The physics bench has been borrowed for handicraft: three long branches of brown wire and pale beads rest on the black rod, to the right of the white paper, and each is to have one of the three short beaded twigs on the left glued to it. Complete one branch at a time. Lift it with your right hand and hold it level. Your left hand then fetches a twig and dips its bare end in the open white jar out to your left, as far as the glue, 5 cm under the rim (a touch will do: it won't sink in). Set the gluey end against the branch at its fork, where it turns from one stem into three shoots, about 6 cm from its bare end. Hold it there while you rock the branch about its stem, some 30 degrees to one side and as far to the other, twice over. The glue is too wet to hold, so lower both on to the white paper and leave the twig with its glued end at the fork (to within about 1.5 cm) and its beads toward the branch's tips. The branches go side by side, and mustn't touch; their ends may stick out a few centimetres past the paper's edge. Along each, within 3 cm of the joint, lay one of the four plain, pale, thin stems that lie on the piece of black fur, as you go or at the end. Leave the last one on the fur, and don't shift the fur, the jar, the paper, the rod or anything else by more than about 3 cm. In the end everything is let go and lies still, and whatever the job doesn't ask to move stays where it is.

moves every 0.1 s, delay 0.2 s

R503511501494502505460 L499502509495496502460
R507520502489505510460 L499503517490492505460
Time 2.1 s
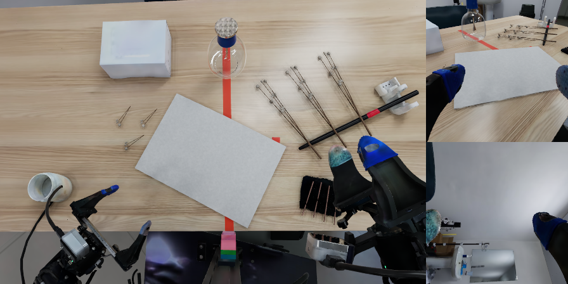C578 R535587272456492589497401490091e566579173 L454647254570498572572495430092e437604190

R510530502484506513460 L499501524488488506460
R513534503482508515466 L500503527485486507470e510496485
R513536503481508515479e492510500 L500503529484486507483e511499490
R512535503482507515492e491512501 L500503529483487506494
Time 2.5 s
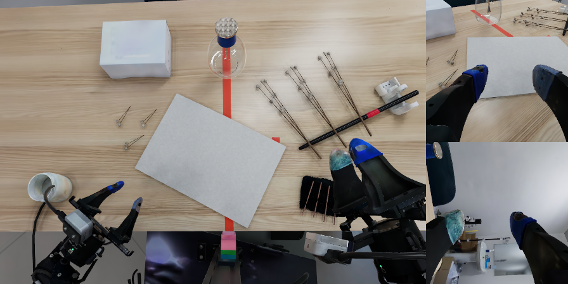C578 R537596272462502592511401507039e565580173 L451649262559517579581490442040e440603187

R512533503483508515500 L499503531484485506500
R512535503482508514500 L500502533485485507500
R512535503482508515500 L500501534486485507500e503510514
R512535502482507515500 L500502535486485506500e499512521
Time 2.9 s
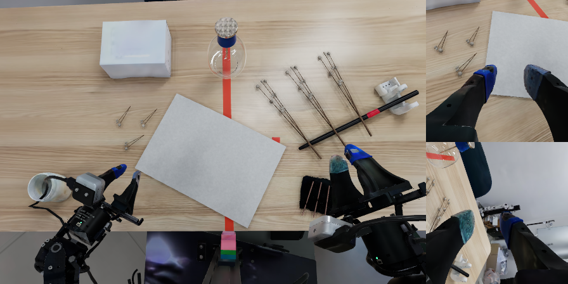C578 R542613273469524592536413534025e564584174 L449654274536550579593487465029e446606187

R512535502482507514500 L503506531484489507500
R512535503482507514500 L501505534486488507500
R511535503482507514500 L504504532488489505500
R512535502482506514500 L503505529489490505500
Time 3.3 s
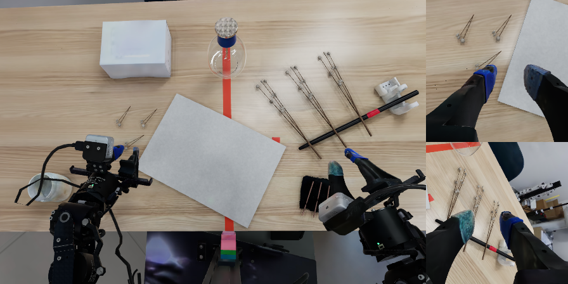C578 R547627274472541587558435550025e564589177 L445658285513571569599493489029e448611196

R512535502482506514500 L503507524492492504500
R514535502481507514500 L505508521494494503500
R513535502482507514500 L505511514496497501500
R513534501482506513500 L506511511
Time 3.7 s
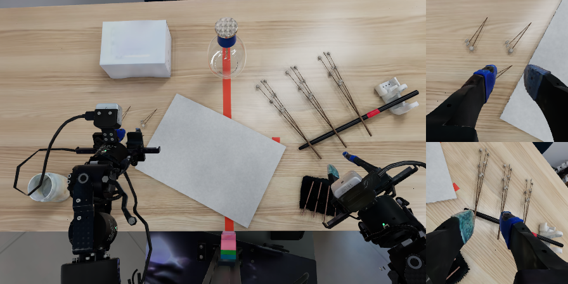C578 R551641274468557575574465558025e566594183 L444662293499581558600499503029e451615208

R511531501484506512500e520502522 L503507505
R511527502486505510500e523498522 L504502502
R510526500488503507500 L505499502e495499500
R507523501491503506500 L504500501e494499500
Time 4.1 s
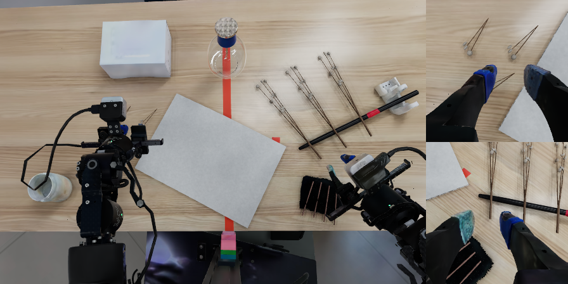C578 R554654275462567564582493556024e570597191 L444665296499582557600499504029e452616212

R502520502494502503500e510501515
R500517504e511498514
R501509503
R501503502
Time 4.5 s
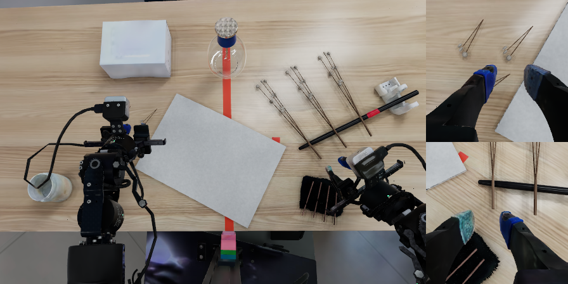C578 R555662275460571559584502554024e573598196 L446665296500582557600499502029e451616212

R502499502
R502499502
R501499502
R501499502
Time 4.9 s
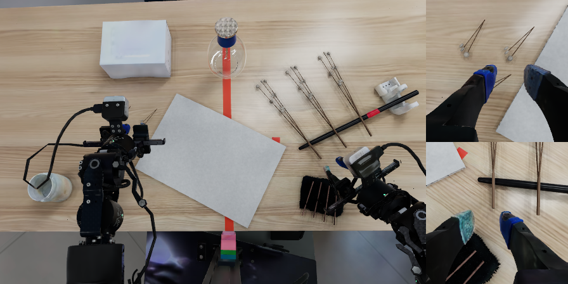C578 R555663275460571558584502555024e574598198 L446665296499582558600499503029e451615212

R501500501
hold
hold
hold
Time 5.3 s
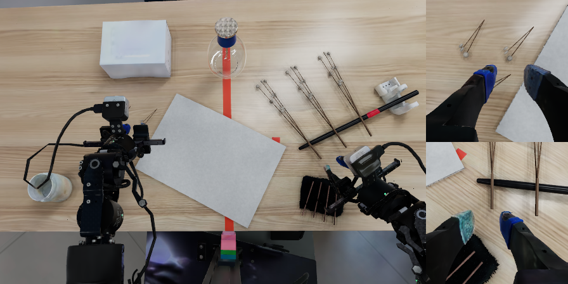C578 R555663276461571559584502554024e574599199 L446665296499582558600499503029e451615212

hold
R496508507
R493514512500499500500
R492514512
R492513508e500505514
R493511507500499501500e502503513
R495510505
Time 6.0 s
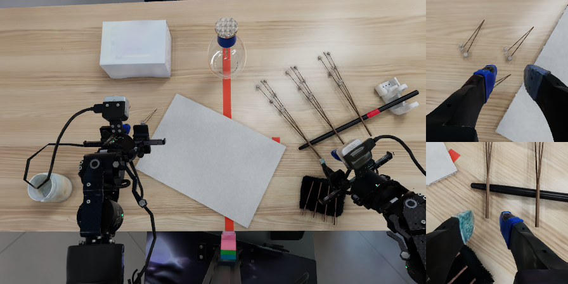C578 R553667280461571558584501555024e573601203 L446665296499582558600499503029e451615212

R498508505
R497506504
R495506501
R496507501e502500507
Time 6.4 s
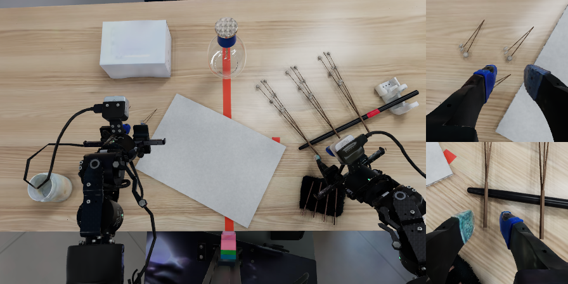C578 R552671282460571558583501556024e573603207 L446665296499582558600499503029e451615212

R496508501e502500508
R498507500
R501503501500500500476
R499501501500500500476
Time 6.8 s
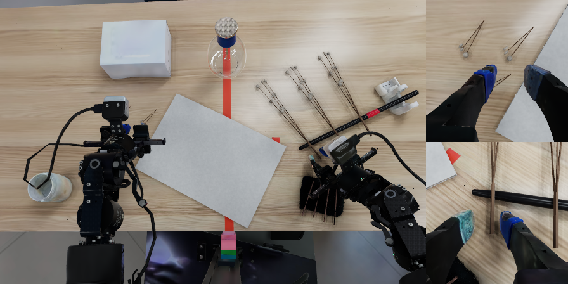C578 R551673283459571558583502556024e572603209 L446665296499582558600499503029e451615212

R498500500500500500490
R498500500
R498500499
R498500499
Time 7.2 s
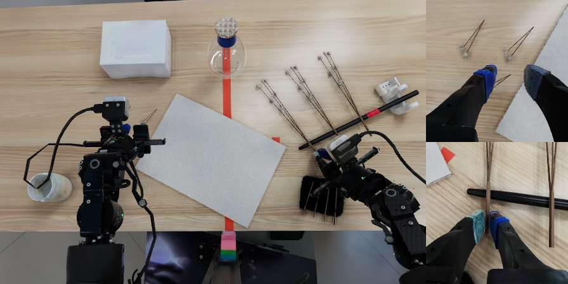C578 R551673283459570558583501556003e573603209 L446665296499582558600499503029e451615212

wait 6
R500493500
R500486500
R490484491500498500498
R482485484501496500498
R467484473500493501498
R459482467500491501498
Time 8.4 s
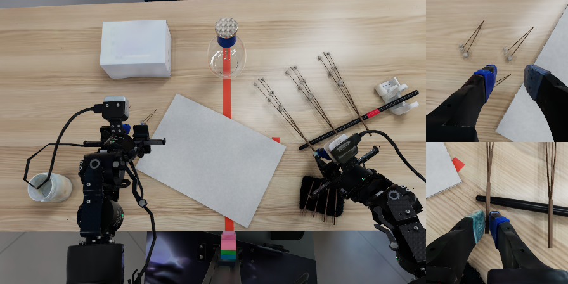C578 R547668280458570558581501558003e574601205 L446665296499582558600499503029e451615212

R455484471500489501498 L501508503
R456489477500488501498 L502516505500499500500
R462494484501488501498 L503518505
R466499488500489501498 L503515505
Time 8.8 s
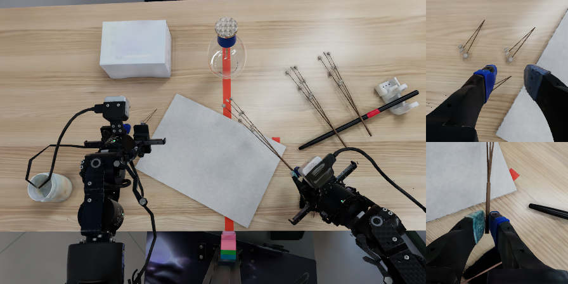C578 R531662269450570551572500569003e574598199 L445668297499582558600499504029e451615214

R475500492499492501498 L504512505
R480498497500494502497 L504510504
R490499499501497501497 L504505503
R495500499 L504502502e497499502
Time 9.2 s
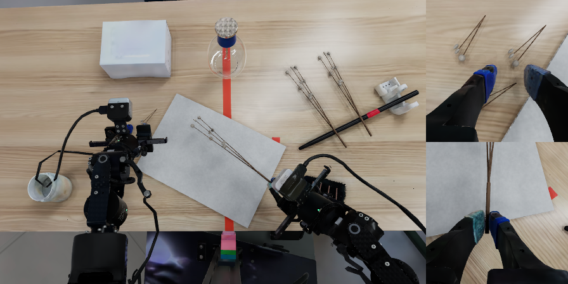C578 R521662265444570545563501577003e573599199 L445673298498582558600499505029e451616216

L504500501
hold
hold
hold
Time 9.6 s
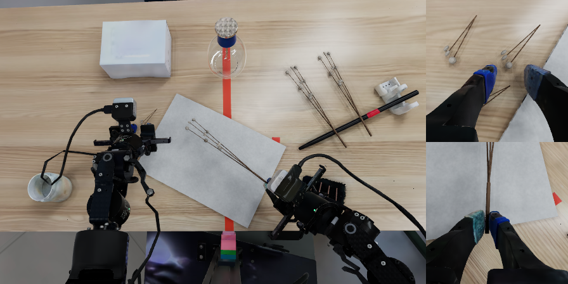C578 R520662265444570544563501578003e573600200 L446674298499582557600499504029e451616217

hold
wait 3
L500502502
L500504503
L500503503
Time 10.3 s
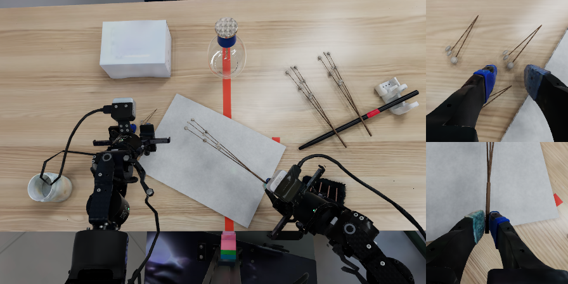C578 R520662265443569544563501578003e573600200 L446674299499582557600499504029e451615217

L501502502
L502501501501500500494
L502501500500500500494
L502501500500500500488
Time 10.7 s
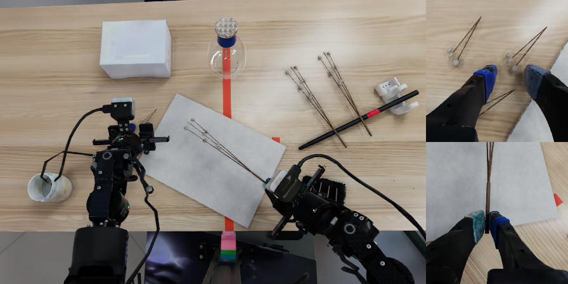C578 R520662265443569544563501578003e573600200 L445675299498582558600499505028e451615218

L502501500500500500488
L502501499500500500490
L502500500500500500492
L501500500500500500494
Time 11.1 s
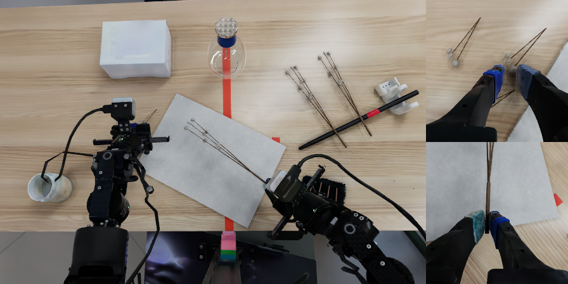C578 R520662265443569544563501578003e573600200 L445675299498582558600499504011e451615218

L501500500500500500495
L501500500500500500495
L501500500500500500495
L501500500500500500504
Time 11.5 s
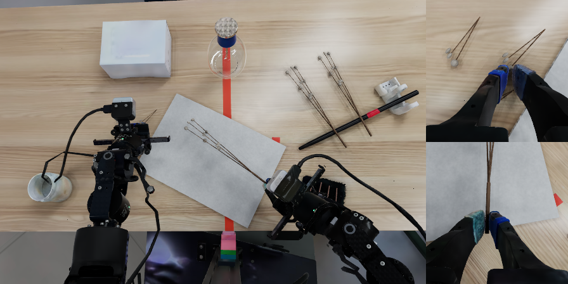C578 R520662265443569544563501578003e573600200 L446675299498581558600499505006e451615218

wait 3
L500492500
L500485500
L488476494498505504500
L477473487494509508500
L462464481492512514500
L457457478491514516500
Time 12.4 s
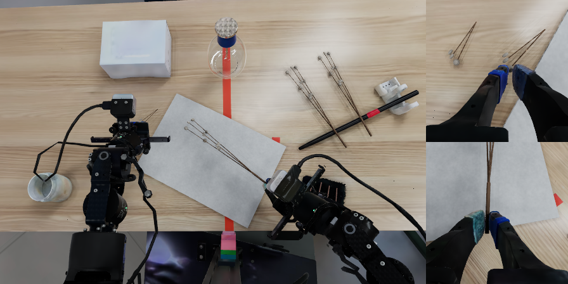C578 R520662265443569544563501578003e573600200 L446669298500583555600502499006e449615216

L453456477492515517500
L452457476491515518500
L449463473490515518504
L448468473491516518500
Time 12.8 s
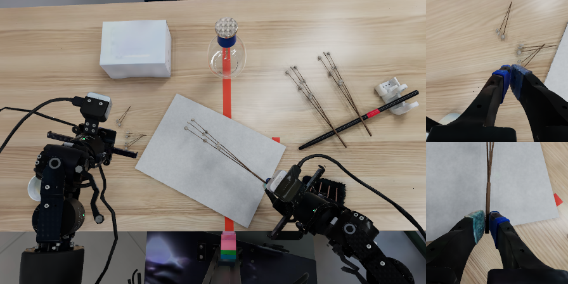C578 R520662265443569544563501578003e573600200 L432653289494590543595518476000e436610211

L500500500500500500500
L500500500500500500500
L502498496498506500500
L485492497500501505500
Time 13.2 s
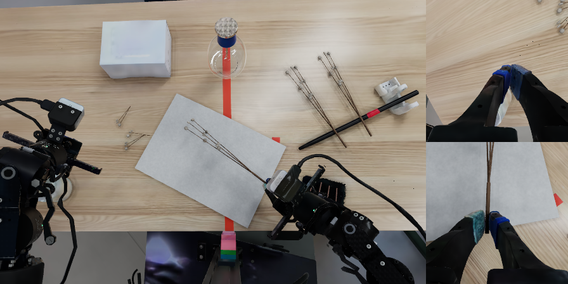C578 R520662265443569544563501578003e573600200 L425647283492592537589524460000e427603208

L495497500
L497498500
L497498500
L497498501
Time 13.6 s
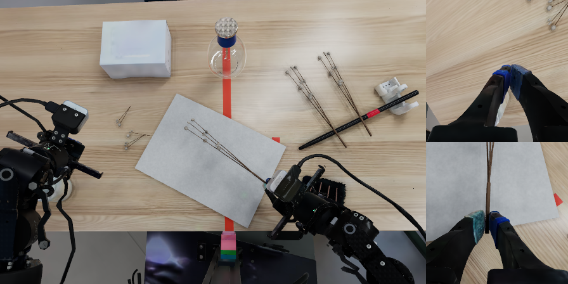C578 R520662265443569544563501578003e573600200 L422645282488592537588528460000e427603208

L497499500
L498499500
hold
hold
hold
